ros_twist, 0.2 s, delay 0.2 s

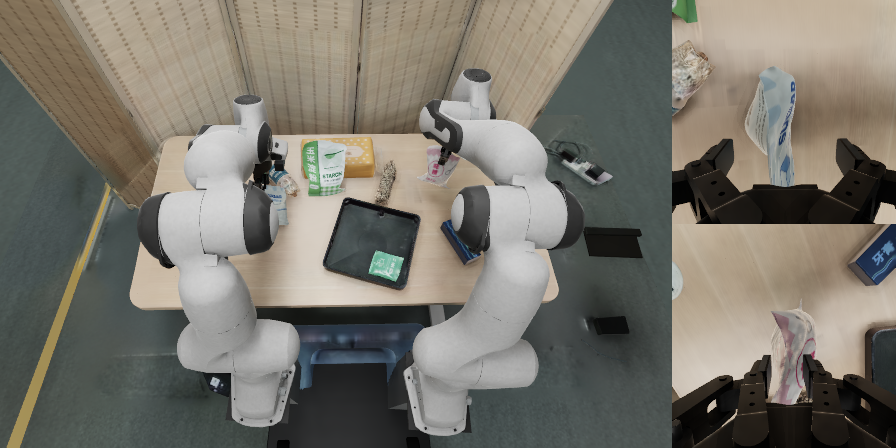R 646 -281 193, 0 -1 -100, -94 33 0, 27. L 501 290 159, -22 -1 -97, -97 -3 22, 85. Camera -147 50 1190, 47 1 -88, 4 -100 1

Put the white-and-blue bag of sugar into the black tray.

right_twist: {linear: {x: 0.000, y: 0.000, z: 0.003}, angular: {x: 0.00, y: 0.00, z: 0.00}}
right_gripper: {position: 0.000}
left_twist: {linear: {x: 0.000, y: 0.000, z: 0.000}, angular: {x: 0.00, y: 0.00, z: 0.00}}
left_gripper: {position: 0.085}
